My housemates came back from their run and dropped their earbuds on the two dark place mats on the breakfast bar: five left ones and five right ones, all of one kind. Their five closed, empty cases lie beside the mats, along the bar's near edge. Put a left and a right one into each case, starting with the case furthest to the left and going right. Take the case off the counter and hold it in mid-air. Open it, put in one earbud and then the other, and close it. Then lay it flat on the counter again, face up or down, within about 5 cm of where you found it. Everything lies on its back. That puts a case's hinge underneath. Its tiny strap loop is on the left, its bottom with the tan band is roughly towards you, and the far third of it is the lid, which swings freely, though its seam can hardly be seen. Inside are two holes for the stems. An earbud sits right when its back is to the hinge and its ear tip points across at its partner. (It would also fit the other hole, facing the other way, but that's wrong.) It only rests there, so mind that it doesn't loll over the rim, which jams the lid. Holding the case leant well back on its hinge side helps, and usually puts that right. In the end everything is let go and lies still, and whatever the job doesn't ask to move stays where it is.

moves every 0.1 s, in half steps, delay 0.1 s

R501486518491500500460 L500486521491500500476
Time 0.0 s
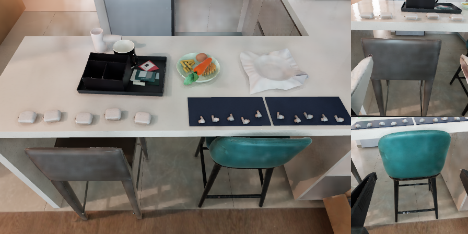C552 R584671282504499600600503497101 L415666287498493600600497502101

R501472536484500500460 L501470540482500501476
R500458559479500500460 L502458567479500500488
R499446573484500500466 L500446584482500501500
R501456574488500499478 L497456583487500500500
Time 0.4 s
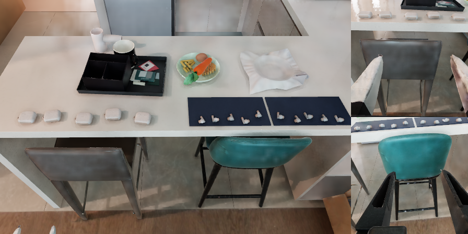C552 R584663289503504600600503496049 L415660295498501600600497502078

R501468570491498500492 L494466578491498500500
R502476563493498499500 L493474567494498501500
R509476563 L492476570
R507478567 L487480573
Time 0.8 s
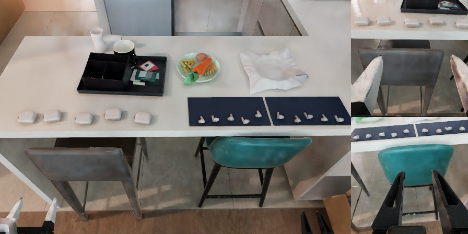C552 R585655302503507600600503497034 L415653310498506600600498502078

R506480565 L483484570
R509486568499498498500 L476490570496500502500
R514488568 L472490570499500503500
R518496563497498499500 L468494563
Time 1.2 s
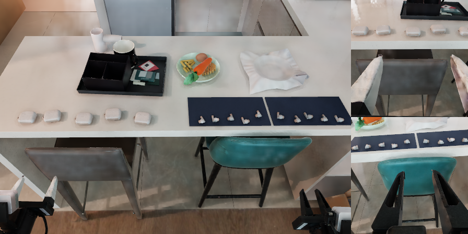C552 R586649314501506600600502498034 L412649323499506600600499501078

R511498542 L480498543
R514500534499500498500 L490498519
R514500531 L497496506
R514500531502500499500 L499492503
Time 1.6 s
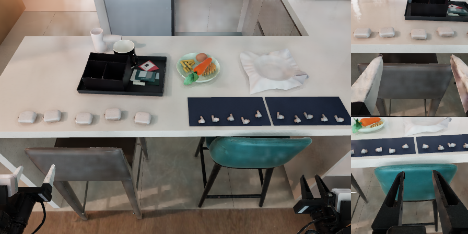C552 R588648322500506600600501500034 L408650329498508600600499502078

R512504526 L498492501
R509502520502498499500 L500492500
R510502518 L500494500
R509502516 L500496500
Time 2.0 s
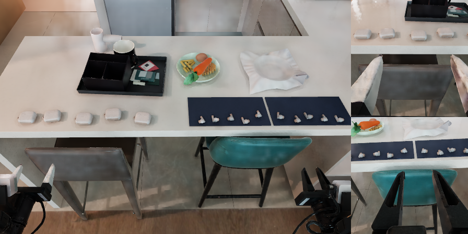C552 R590648327499505600600501501034 L408649330498507600600499502078

R509502516
R506500515
R507502512
R504502507
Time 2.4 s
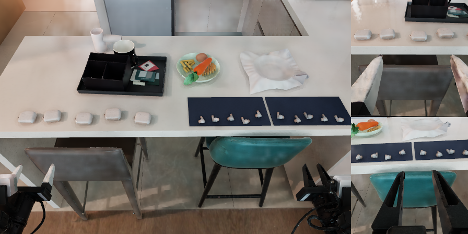C552 R592648330499505600600501501034 L408649330498507600600499502078

hold
hold
hold
R479508516498496496500 L484506518498500501500
R460516531495492496500 L468514533494500501500
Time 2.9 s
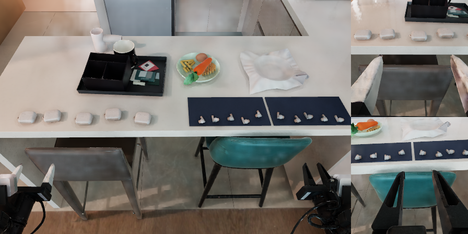C552 R592648331499505600600500501034 L408649330499506600600499501078

R443524542490488499500 L452526546488498499500
R441526546490490499500 L448530551488498499500
R441526546491490500500 L450528550490498499500
R441530546490490499500 L450528550489498497500
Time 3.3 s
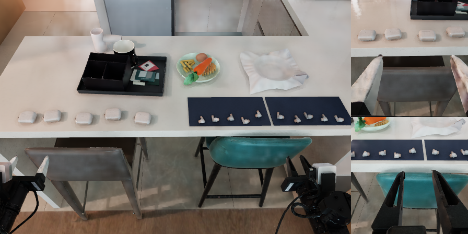C552 R582651338494509599600499506034 L400652338499511599600500501078

R442528548490490499500 L449528548488498499500
R442526545490490499500 L451528547488498499500
R442528545490490499500 L452528546489498497500
R443530547490490499500 L453528548489498497500
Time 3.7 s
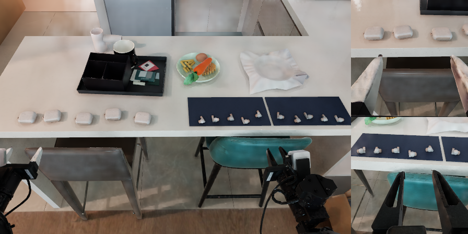C552 R571655347488514598599498513034 L391656347498517599600500502078

R445530546490492499500 L452528546490498499500
R444528544490492499500 L454528545488500499500
R441528546490490499500 L452528546488500499500
R442528545490490499500 L454524545490498499500
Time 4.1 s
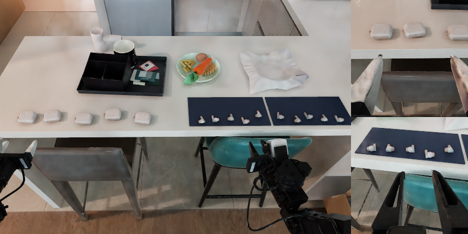C552 R561660356482520596598498519034 L382660356498523597600501502078

R444530544490492499500 L454526545489498497500
R442528545490492499500 L454526545490500499500
R444528544490492499500 L455524543492500498500
R442528545490492499500 L459528542490498499500
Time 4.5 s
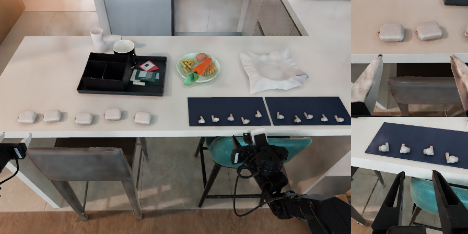C552 R550664365476526594597498525034 L374663365498529596600501502078

R442530545490490499500 L460528544490498499500
R441528543492490498500 L462526543490500499500
R445530546489492497500 L467530545490500499500
R445532546489490497500 L475530546490500499500
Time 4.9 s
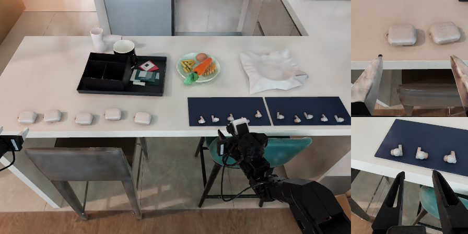C552 R540669374472531591595498530034 L367667374498534594600500502078

R450530543492490498500 L483530544490500499500
R469524526495494498500 L488522529493500499500
R478522523495496498500 L496518522
R484520525495496498500 L497516520496500500500
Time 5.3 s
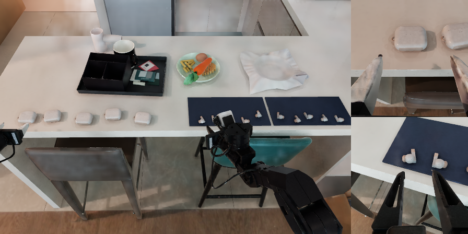C552 R532673381468536587594499535034 L363671380498538592600500502078

R485516526495494498500 L499516519
R489522522495496498500 L500516516495500498500
R493516517496498500500 L500514513
R494514515 L499510512
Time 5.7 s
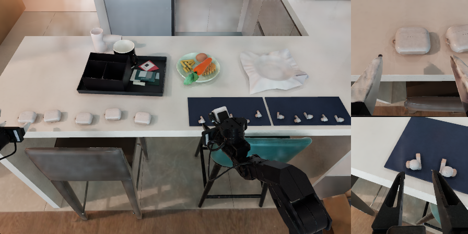C552 R529676385465539585592499538034 L362673384498540591600500502078

R495512512497498499500 L501510511
R495512512496498497500 L500512509
R495512512 L500512509496500497500
R495508512497498499500 L500510509
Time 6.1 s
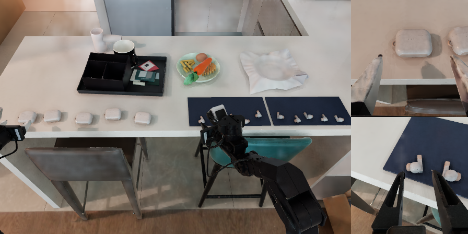C552 R528677388464540584592499539034 L362675385498541591600500502078

R497506506 L501506506
R501504502 L503504501
L503504501
L503504501
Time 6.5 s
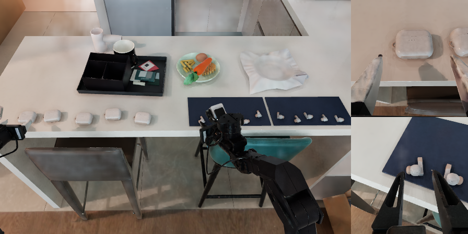C552 R528678389464541584592500540034 L362675386498542591600500502078

hold
hold
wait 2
R488516511 L500516513
R479528520498498501500 L499526523498498501500
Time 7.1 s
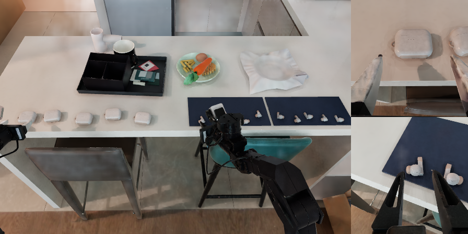C552 R528678389464541584592499540034 L362676387498542591600500502078

R481528519 L502528521
R484524513 L502522521
R490516510 L499514523
R491512509 L498510522
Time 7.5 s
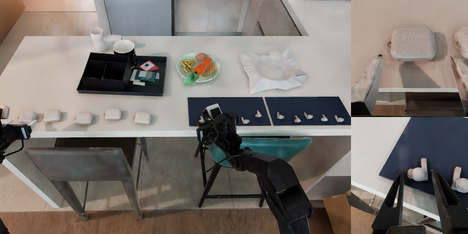C552 R526683393463542583591500541034 L362681391497544590600500503078

R492512507 L499512519
R493510504 L499508512
R494506501 L499506512
R496504500 L499506512
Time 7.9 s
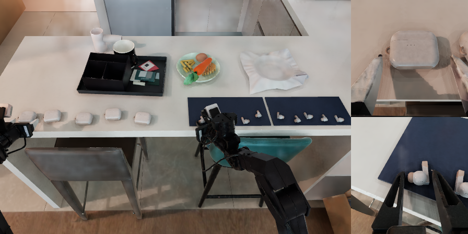C552 R525684394463542583591500541034 L362683394497543590600500503078

R496504500 L500508513
R497504499 L500510513
R496504497 L500506509
R497504499500500500465 L497500504502500499460
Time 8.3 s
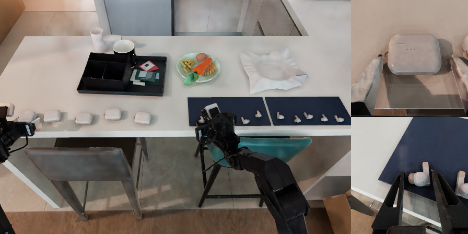C552 R525684394463541583591500541034 L362685396497544590600500503078

R497502499500500500465 L498496501502500499460
R500502500500500500477 L498496501501500502460
R500502500500500500477 L498498501501500502460
R500502500500500500477 L498498501500500500460
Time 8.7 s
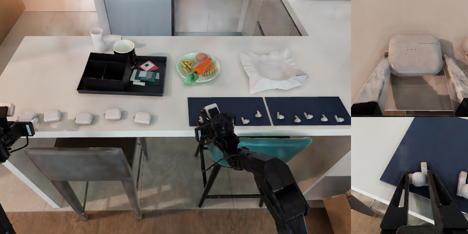C552 R524684394463541583591500541023 L362685396497543590600499503059

L498498501500500500460
hold
hold
hold
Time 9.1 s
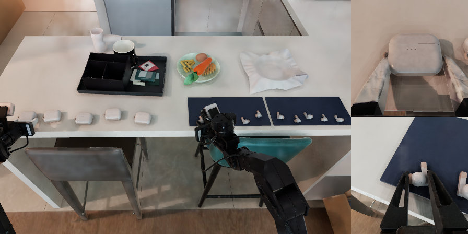C552 R524684394463541583591500541023 L362685396497543590600499503059

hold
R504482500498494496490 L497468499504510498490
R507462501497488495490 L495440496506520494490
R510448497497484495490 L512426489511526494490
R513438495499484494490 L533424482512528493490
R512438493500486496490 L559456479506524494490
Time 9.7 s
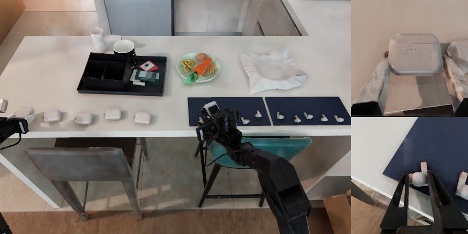C552 R525683392457548577587498550023 L364676395513539591599495488059

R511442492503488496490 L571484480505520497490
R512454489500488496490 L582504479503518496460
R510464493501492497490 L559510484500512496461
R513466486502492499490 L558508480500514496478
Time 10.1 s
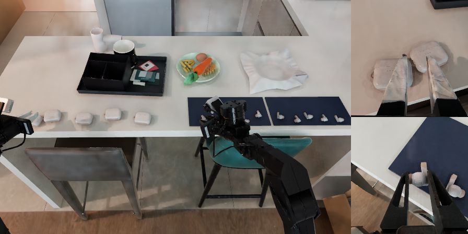C552 R526676390452552571582497557023 L377671392526535590597494475014

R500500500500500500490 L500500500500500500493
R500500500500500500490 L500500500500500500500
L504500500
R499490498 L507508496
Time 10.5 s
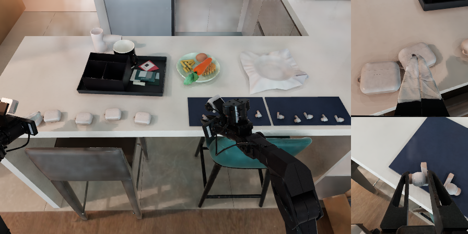C552 R527675389451553570581497559023 L380670392529533590596494472000

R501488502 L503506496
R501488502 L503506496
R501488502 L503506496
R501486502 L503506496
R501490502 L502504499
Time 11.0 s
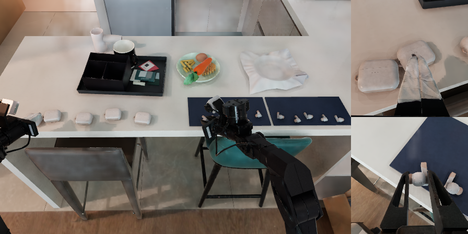C552 R527676389451553569580497559023 L380671391529534589596493472000

R500494500
R500494500
hold
hold
hold
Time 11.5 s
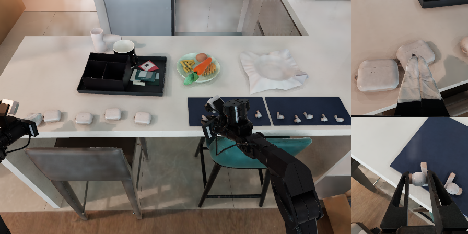C552 R526675389451553569580497559023 L380671391529534589596493472000

hold
L481504490498496501540
L463510482496492505540
L451514472495490507540
L451508472495490507540
L457506475495490507534
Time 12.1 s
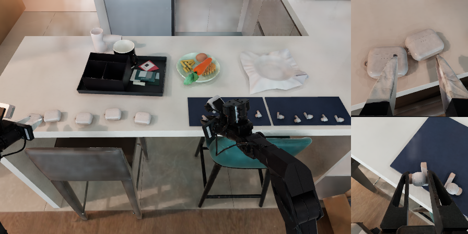C552 R526675389451553569580497559023 L375674388525538589597494475051

L475502487498494505518
L480502488499496503505
L480502488497496504500
L477502487497494504500
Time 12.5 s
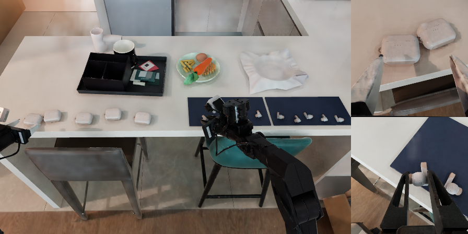C552 R526675389451553569580497559023 L371675385521540589598496478076

L479500491498494505500
L484500491
L484502491
L483502489499496503500
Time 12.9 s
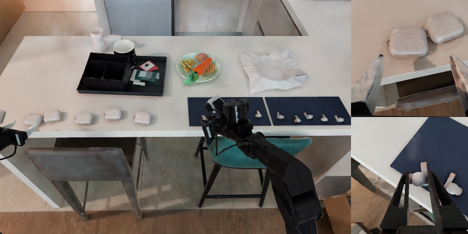C552 R526675389451553569580497559023 L367676383518542589598498481076

L484502491
L491500496
L494498497
L495498498
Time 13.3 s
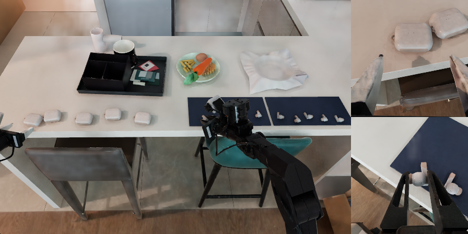C552 R526675389451553569580497559023 L366677382517542589598499482076

L495498498
L496496500
L496496500
L497498499
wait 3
L505516518498500501492
L510530531498502501492
L513530527499504498495
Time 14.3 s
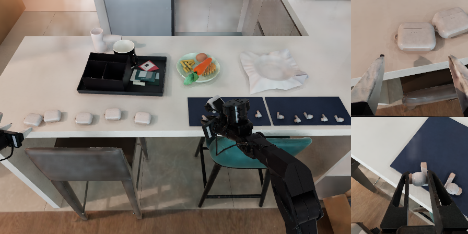C552 R526675389451553569580497559023 L365677383515542589599500483071

L513530527
L509520529
L509514529
L512514526
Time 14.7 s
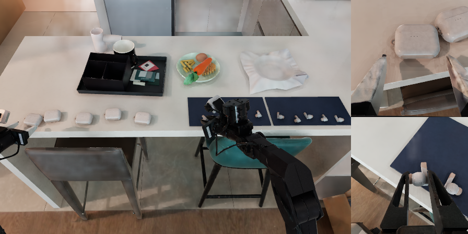C552 R526675389451553569580497559023 L366681387517543589598500482069

L506510519
L505506518
L507504517
L508506519
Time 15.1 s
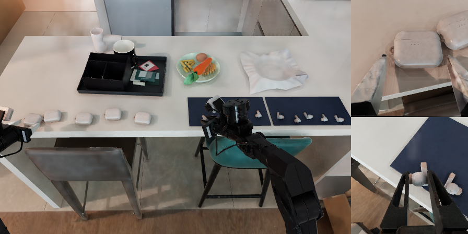C552 R526675389451553569580497559023 L367682391517542589598500482069

L510508518
L508508514
L507506508499500498460
L505504504499500498460
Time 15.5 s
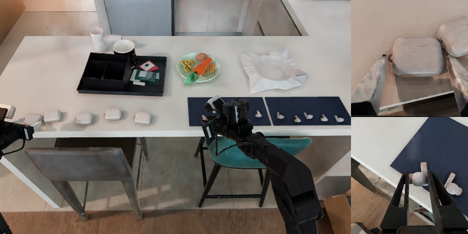C552 R526675389451553569580497559023 L367683393517542589598500482064

L505502504500500500460
L505502504500500500460
L504504503499500498460
L504504503
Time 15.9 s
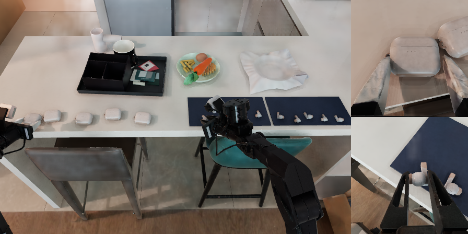C552 R526675389451552569580497559023 L367683394516542589598500482059

L503502501
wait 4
R505494488499496498490 L499476498501510497490
R509486479495490496490 L496448497503520494490
R514480476495490496490 L514436492508524493490
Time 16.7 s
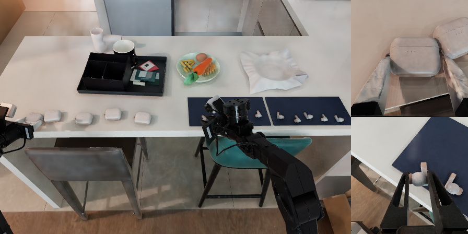C552 R526674387449553568578496562023 L369682394523543587597496477059

R515480481498492496490 L530436488512524496490
R512484484498494496490 L541444487510522497490
R514490479495494496490 L553464485507518496490
R515490474495492496490 L565480481507516496490
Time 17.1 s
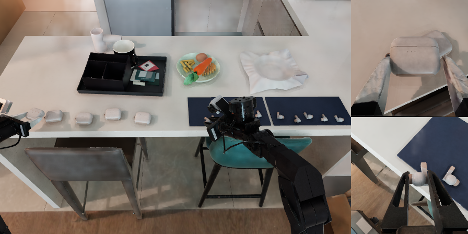C552 R528671383447557563574495567023 L375673392538538585592493462059

R519488472495492496490 L574492476505516497490
R513492482 L550494482504512498490
R513494482496496497490 L547490481504512498490
R513496473495492496490 L558490478505512497490
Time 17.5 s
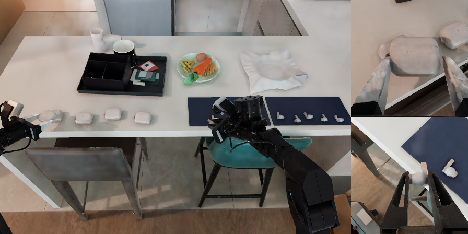C552 R531669379445559559571495571023 L387673388547535581588491453059

R518492470495492496490 L572490473505514497490
R515492481 L552490483505512497490
R513492482496496497490 L548490483505512497490
R513494475495492496490 L557492478505512497490
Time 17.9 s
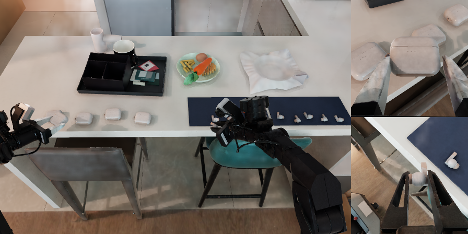C552 R533667374444561555567494574023 L399672385555532577583490445059

R517490473495490496490 L572494473504516495490
R512488484 L554490482505512497490
R512490484499496498490 L548490483504510498490
R512492475496494497490 L557492478505512497490
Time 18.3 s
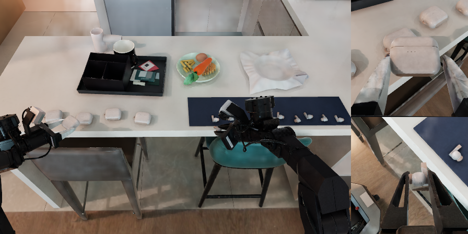C552 R535666370442564551562494578023 L410673381562529573578488439059

R516490471495492496490 L572492473507516496490
R513492482 L551492481505512497490
R512492484497496499490 L547492481504512498490
R514492479496494497490 L557492478505514497490
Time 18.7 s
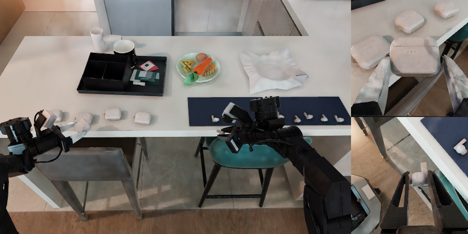C552 R537664365441566546558495581023 L421673377568526568572488432059

R516490475495494496490 L573494474507516496490
R509490484 L551494481505510497490
R509490484499496498490 L549494481504510498490
R511492478498492496490 L558492478505514497490
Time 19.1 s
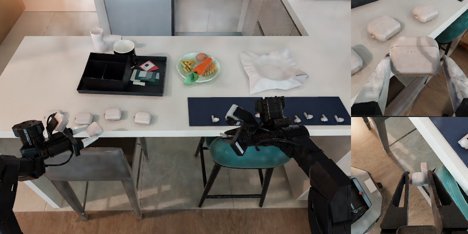C552 R539663361441569542554495584023 L432673374574523563566487426059

R516490475496492497490 L574492473506518494490
R510492485 L549494481505512497490
R511492487498498496490 L545498482504510498490
R512492480497494495490 L557498478504512495490
